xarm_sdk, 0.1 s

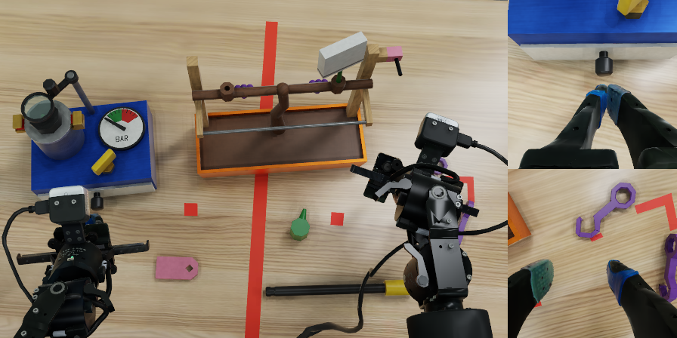R 338 -215 66, 42 -10 -90, -30 -95 -3, 44. L 263 222 51, 70 12 -71, 17 -99 0, 0. Camera 54 -15 910, 33 2 -94, 6 -100 0
right.set_servo_cartesian([338.4, -214.6, 65.9, -178.3, -25.5, -18.0])
right.set_gripper_position(393)
left.set_servo_cartesian([262.8, 221.5, 50.6, 179.8, -44.8, 9.7])
left.set_gripper_position(0)

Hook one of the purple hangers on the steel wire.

right.set_servo_cartesian([343.8, -217.5, 57.9, -179.1, -23.5, -20.2])
right.set_gripper_position(399)
left.set_servo_cartesian([262.9, 221.7, 50.8, 180.9, -44.7, 9.3])
